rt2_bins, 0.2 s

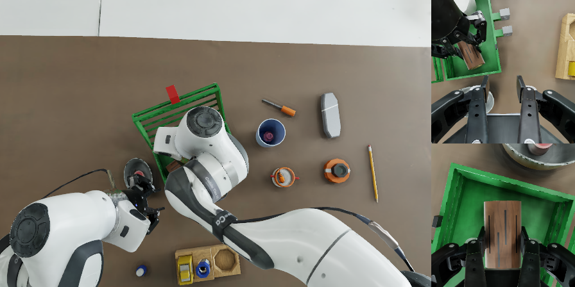R 518 84 27, -16 21 -96, 79 62 0, 45. L 415 130 153, 8 -34 -94, -97 -25 0, 42. Camera 449 0 875, 16 -2 -99, 2 -100 2

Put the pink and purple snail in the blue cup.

0 128 128 128 128 128 128 67 128 128 128 128 128 128 131
